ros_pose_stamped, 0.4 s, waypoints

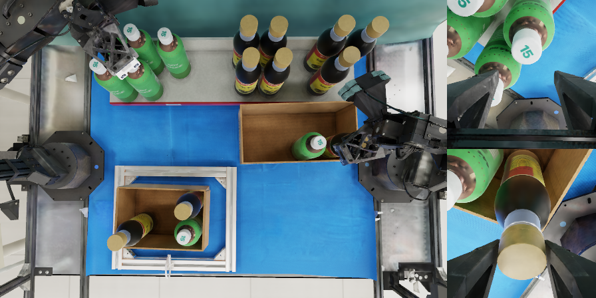R 56 -286 227, 0 0 -100, 44 -90 0, 35. L 227 229 302, 1 0 -100, -76 -65 0, 46. Camera 3 2 870, 6 2 -100, 0 -100 -2
right_pose: {position: {x: 0.0559, y: -0.2856, z: 0.2265}, orientation: {x: -0.974, y: -0.225, z: 0.001, w: 0.001}}
right_gripper: {position: 0.0350}
left_pose: {position: {x: 0.2270, y: 0.2294, z: 0.3021}, orientation: {x: -0.908, y: 0.418, z: -0.004, w: 0.001}}
left_gripper: {position: 0.0460}

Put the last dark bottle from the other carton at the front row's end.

right_pose: {position: {x: 0.0557, y: -0.2862, z: 0.2616}, orientation: {x: -0.974, y: -0.225, z: 0.001, w: 0.000}}
right_gripper: {position: 0.0000}
left_pose: {position: {x: 0.2268, y: 0.2295, z: 0.3021}, orientation: {x: -0.908, y: 0.419, z: -0.003, w: 0.001}}
left_gripper: {position: 0.0465}
